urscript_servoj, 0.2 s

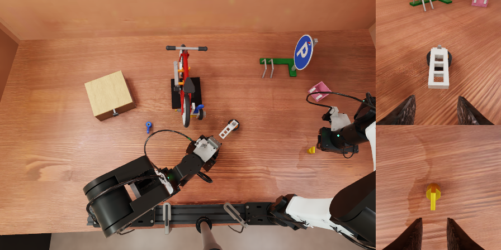R joints -37 91 60 -59 1 -27, 211 -414 83, 0 -1 -100, -18 -98 1, 23. L joints -58 107 18 69 -12 -5, 235 -57 66, 67 -66 -34, -70 -71 0, 39. Camera 60 23 786, 32 2 -95, -1 -100 -2
servoj([-0.6453, 1.5957, 1.0503, -1.0246, 0.0092, -0.4741]) # right
rq_move(190) # right
servoj([-1.0136, 1.8636, 0.3117, 1.1961, -0.2099, -0.0883]) # left
rq_move(147) # left

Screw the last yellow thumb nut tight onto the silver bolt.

servoj([-0.6448, 1.6019, 1.0161, -0.9948, 0.0032, -0.4647]) # right
rq_move(194) # right
servoj([-1.0101, 1.8901, 0.3463, 1.1950, -0.1943, -0.0894]) # left
rq_move(145) # left
